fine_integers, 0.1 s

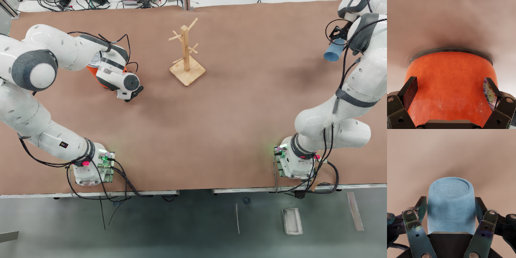R 549 -817 125, -5 3 -100, -57 -82 1, 69. L 421 410 55, 50 45 -74, -67 74 0, 84. Camera -248 -16 1137, 32 1 -95, -3 -100 -2
54894,-81714,12522,-29843,9344,916,6878,42100,41008,5486,-8804,22612,3374,8354

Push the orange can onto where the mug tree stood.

53122,-77018,14128,-30645,7279,-458,2825,45215,44953,5490,-8708,22794,3280,8328
